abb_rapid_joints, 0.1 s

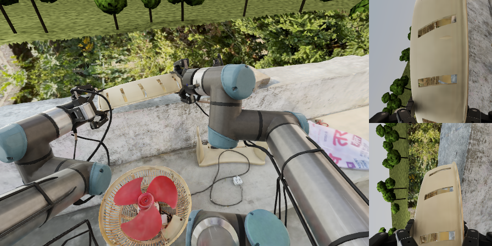R joints 71 -123 134 -161 -55 -106, 462 -103 627, 86 32 -41, -40 -10 -91, 66. L joints 67 -107 142 -203 -100 -111, 473 147 581, 82 -53 -23, -39 -21 -90, 65. Camera -121 -1 937, 74 -17 -65, -23 -97 0
T_ROB_R: MoveAbsJ [71.4,-123.5,134.2,-161.0,-55.2,-105.5], vmax, fine, tool0;
T_ROB_R: g_MoveTo 65.5;
T_ROB_L: MoveAbsJ [67.4,-106.5,142.4,-202.7,-100.0,-110.6], vmax, fine, tool0;
T_ROB_L: g_MoveTo 65.0;

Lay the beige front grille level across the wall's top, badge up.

T_ROB_R: MoveAbsJ [69.2,-120.2,137.0,-169.4,-51.4,-105.4], vmax, fine, tool0;
T_ROB_R: g_MoveTo 25.6;
T_ROB_L: MoveAbsJ [65.9,-102.3,143.0,-209.5,-97.6,-109.1], vmax, fine, tool0;
T_ROB_L: g_MoveTo 24.1;
